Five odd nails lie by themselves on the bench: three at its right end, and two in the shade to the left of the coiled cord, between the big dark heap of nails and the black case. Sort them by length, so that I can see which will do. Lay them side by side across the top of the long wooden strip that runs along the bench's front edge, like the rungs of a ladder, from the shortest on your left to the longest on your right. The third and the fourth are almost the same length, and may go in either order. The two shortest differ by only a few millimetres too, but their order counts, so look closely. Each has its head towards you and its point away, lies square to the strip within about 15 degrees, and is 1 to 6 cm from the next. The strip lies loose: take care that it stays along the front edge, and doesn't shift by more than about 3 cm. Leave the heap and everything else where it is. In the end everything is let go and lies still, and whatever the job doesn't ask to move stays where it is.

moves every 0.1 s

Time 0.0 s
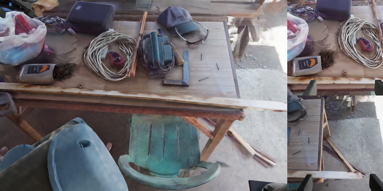C555 R624586359504587549599501488087 L405587388507587548599499488087

R496504502500501500469
R492509504499501501469
R482521509498504502471
R475530513497506504487
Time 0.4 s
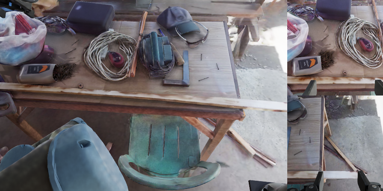C555 R621589360504588548599503487056 L405587388507587548599499488087

R464543518495510506500
R459550521493513507500
R453556523492517508500
R453556524491518508500
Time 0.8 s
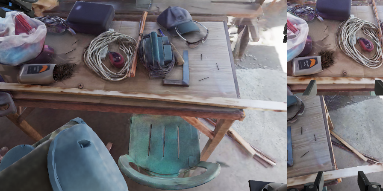C555 R604609369504592539594510467056 L405587388507587548599499488087

R453557524490520508500
R453557524489521508500
R452557523489523508500
R452557523489523507500
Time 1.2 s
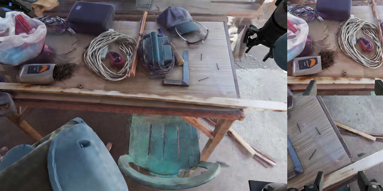C555 R587630378503597525580513441056 L405587388507587548599499488087

R452557523489523506500
R452556524489523505500
R452555524490522505500
R452556524490521504500
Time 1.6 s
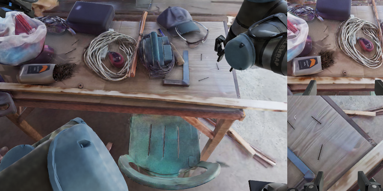C555 R570651387501599511559508419057 L405587388507587548599499488087

R453554523491519502500
R455553523492517501500
R462544519494513501500
R468538516496509501500
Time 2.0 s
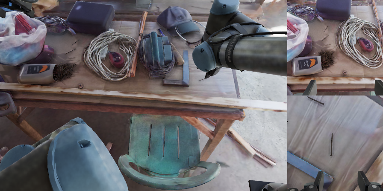C555 R555669395500600502541501409057 L405587388507587548599499488087

R478524511498505501500
R485517508499503500500
R494506504
R497503502
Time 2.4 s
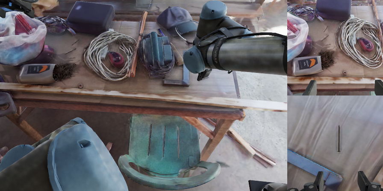C555 R550675397500600500537500407057 L405587388507587548599499488087

hold
hold
R504500503500500500487
R509501505500500500487
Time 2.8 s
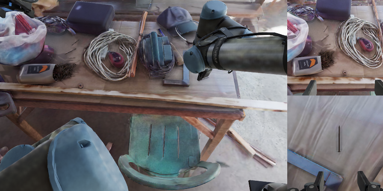C555 R550675398500600500537500407050 L405587388507587548599499488087

R518505509500501500488
R524509511
R524514510
R520518508
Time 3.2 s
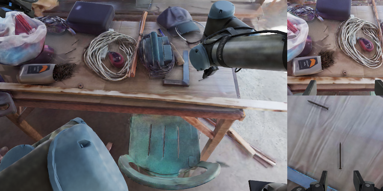C555 R558679401500600500537500407044 L405587388507587548599499488087

R512519504
R508519503
R503516500
R502514500
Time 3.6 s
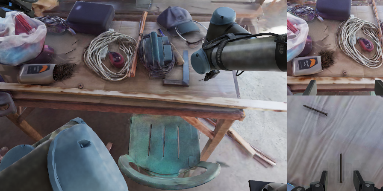C555 R561685402500600500537500407044 L405587388507587548599499488087

R501509500
R501507500
R501503500
R501502499
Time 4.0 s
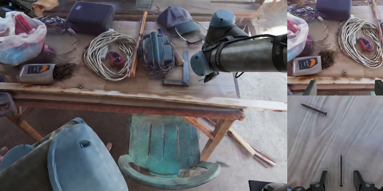C555 R561687402500600500537500407044 L405587388507587548599499488087

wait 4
R500501500
R500502500
R500503500
R501504499
R501504499
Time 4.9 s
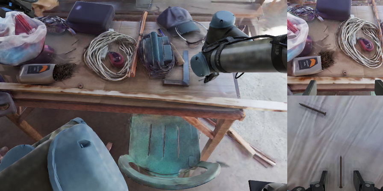C555 R561688402500600500537500407044 L405587388507587548599499488087

R500503500
hold
hold
hold
hold
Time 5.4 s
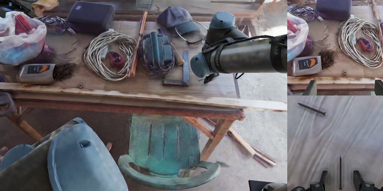C555 R561689402500600500537500407044 L405587388507587548599499488087

R500500500500500500460
R501500500500500500460
R501500500500500500460
R501500500500500500473
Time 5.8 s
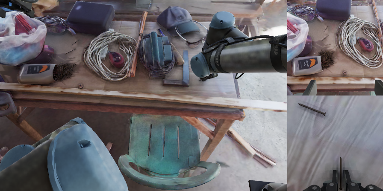C555 R561688402500600500537500407012 L405587388507587548599499488087

R500500500500500500488
hold
hold
hold
R500501500500500500540
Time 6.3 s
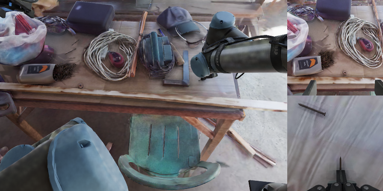C555 R562688402500600500537500407001 L405587388507587548599499488087

R501501500500500500540
R501501500500500500540
R501500500500500500529
R500500499500500500517
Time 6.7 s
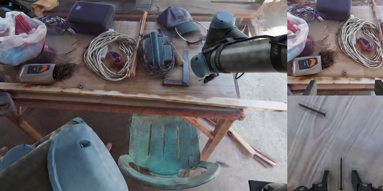C555 R562689402500600500537500407040 L405587388507587548599499488087

R500500499500500500505
hold
hold
hold
R500500500500500500460
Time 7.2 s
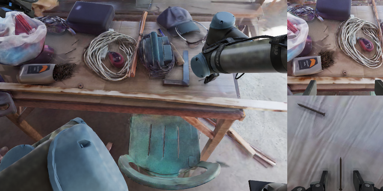C555 R562689402500600500537500407042 L405587388507587548599499488087

R501500501500500500460
R501500501500500500460
R501500500500500500474
R500500500500500500488
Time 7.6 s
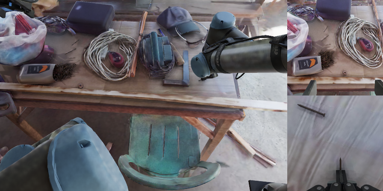C555 R562689402500600500537500407002 L405587388507587548599499488087

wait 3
R500496500
R500492500
R500480501
R500472501
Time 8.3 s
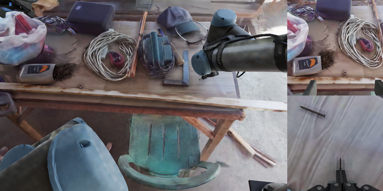C555 R562685402500600500537500407001 L405587388507587548599499488087

R499472501
R500478500
R500489501
R500495501
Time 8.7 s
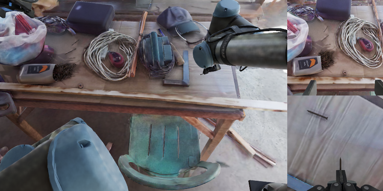C555 R562678402500600500537500407001 L405587388507587548599499488087

hold
hold
hold
R498498499 L500504504500500500469
R497495497500499500498 L499509508499501500469
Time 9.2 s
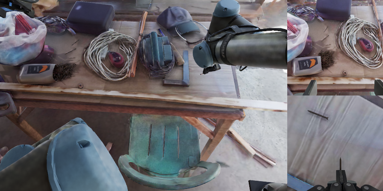C555 R562677402500600500537500407001 L405587389507587548599499488078

R492488493500496500498 L498521518498502501470
R488482491500494500498 L496530525497503502487
R480478486500490500498 L495543536495505503500
R475476484500487500498 L494550542493506504500
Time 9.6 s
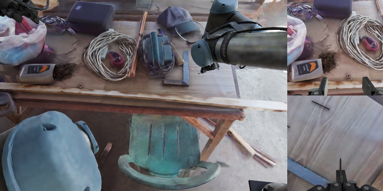C555 R556671398500600500545500411001 L403599399506590544599501483056

R467478477500481501498 L494557548491508505500
R462482473500478501498 L494557548491508505500
R455490469500474500498 L494558548490510505500
R452497470500472500498 L494556548490510505500
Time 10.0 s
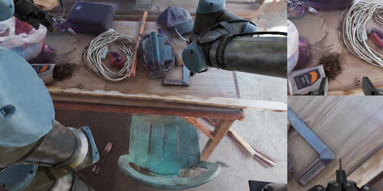C555 R542665389500600500569500427001 L402620417505595532596505472056

R448502475500471500498 L494556548489511505500
R447504479500471500498 L494556549489511504500
R444505485500471500498 L494556549489512504500
R444506487500472500498 L494556549489511503500
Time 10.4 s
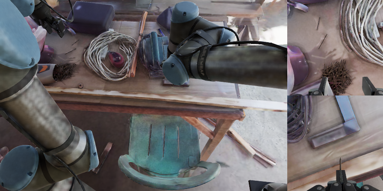C555 R522667382500600500591500458001 L400641435503598518591505458056

R445506491500475500498 L494556549490511503500
R448506492500478500498 L494557549490510503500
R454506494500483500498 L494555546491509502500
R458506494500487500498 L494554545492508502500
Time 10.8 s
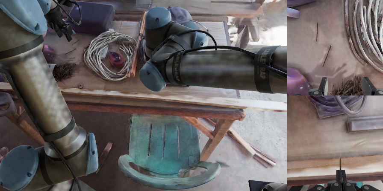C555 R503669380500600500599500483001 L398661453501600506585502447056

R466505495500492499498 L495545538494506501500
R471503496500496499498 L496538532495505501500
R481502498 L497524521497503500500
R487502498 L498517514
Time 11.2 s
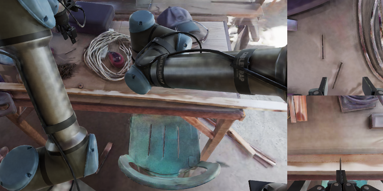C555 R493670379500600500599500488001 L396674463500600500581500442056

R495501499 L500508506
R498501499 L500504503
hold
hold
hold
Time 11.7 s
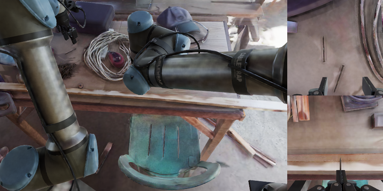C555 R492670379500600500599500488001 L396675464500600500581500442056

R500503500 L499502506500500500487
R500505499 L498503511500500500487
R500511498 L496507521500500500488
R500515497 L495511527
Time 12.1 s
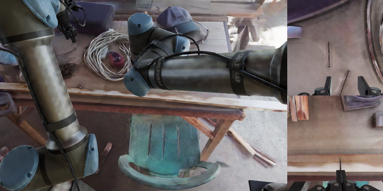C555 R492672379500600500599500488001 L395677469500600500581500442043

R500517498 L495516527
R500516499 L496519521
R501514499 L497521513
R501512499 L498520509
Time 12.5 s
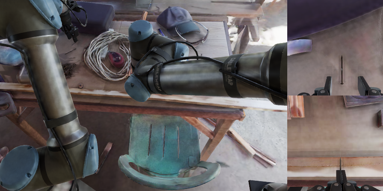C555 R492678378500600500599500488001 L394683477500600500581500442043

R500510499 L499517504
R500508500 L500514503
R500506499 L500509501
R501503499 L501507500
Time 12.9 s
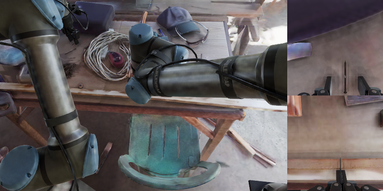C555 R492680378500600500599500488001 L394688478500600500581500442043

R501502500 L501503499
L501503499
hold
hold
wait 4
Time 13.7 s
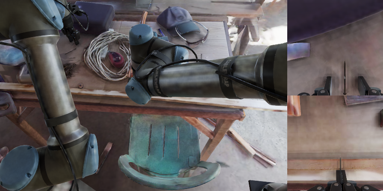C555 R492681378500600500599500488001 L394689478500600500581500442043

R500500500500500500514 L500500500500500500460
R500499500500500500512 L500500501500500500460
R500499500500500500512 L500500501500500500460
L500500501500500500474
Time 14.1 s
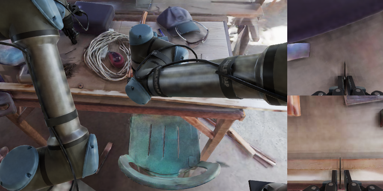C555 R492681378500600500599500488014 L394689478500600500581500442006

R499499500 L500499500500500500490
R499499500
R499499500
R500500499
hold
R500496500 L500495500
R500493500 L500491501
R500483500 L500479501
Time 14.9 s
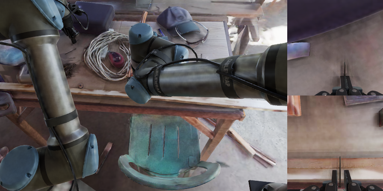C555 R492679378501600499599499488014 L394687478500600500581500442002

R499477500 L500470501
R499477500 L500470501
R499483500 L500477501
R500491500 L500488501
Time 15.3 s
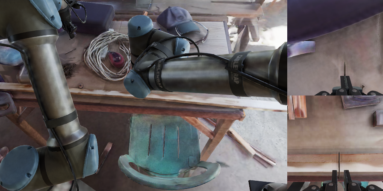C555 R492673378501600500599499488014 L394679478500600500581500442002

R499495500 L499494500
L499498501
L499498501
L500498501
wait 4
R503498500 L501494496
R505497500 L502490492
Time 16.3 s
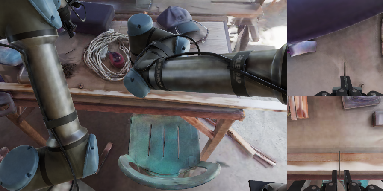C555 R492672378500600500599500488014 L394677478500600500581500442002

R513493499 L507481479500498500498
R520491499500499500500 L511476470
R531488500 L519474451500495500498
R537489502 L523479440500494500498
